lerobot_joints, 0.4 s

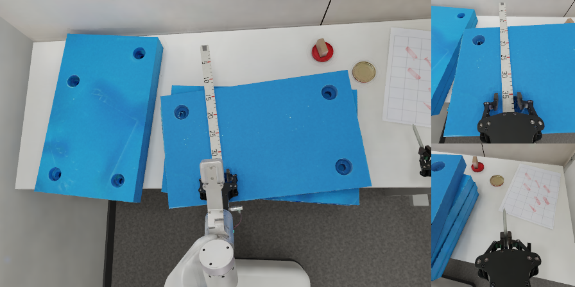R joints 21 44 -10 -70 28 37 26, 585 -428 110, 73 17 -66, 23 -97 1, 8. L joints -23 5 36 -97 -66 47 74, 524 78 148, 69 9 -72, 11 -99 -1, 42. Camera 460 4 894, 19 11 -98, 0 -99 -11
{"right_j1.pos": 20.7, "right_j2.pos": 43.6, "right_j3.pos": -10.1, "right_j4.pos": -69.7, "right_j5.pos": 27.8, "right_j6.pos": 37.3, "right_j7.pos": 26.0, "right_grip.pos": 11, "left_j1.pos": -22.5, "left_j2.pos": 5.0, "left_j3.pos": 35.8, "left_j4.pos": -97.3, "left_j5.pos": -66.0, "left_j6.pos": 47.0, "left_j7.pos": 74.5, "left_grip.pos": 59}

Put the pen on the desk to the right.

{"right_j1.pos": 20.5, "right_j2.pos": 37.9, "right_j3.pos": -11.7, "right_j4.pos": -61.6, "right_j5.pos": 25.9, "right_j6.pos": 29.5, "right_j7.pos": 22.3, "right_grip.pos": 0, "left_j1.pos": -23.0, "left_j2.pos": 6.5, "left_j3.pos": 33.4, "left_j4.pos": -101.3, "left_j5.pos": -70.7, "left_j6.pos": 54.4, "left_j7.pos": 75.8, "left_grip.pos": 88}
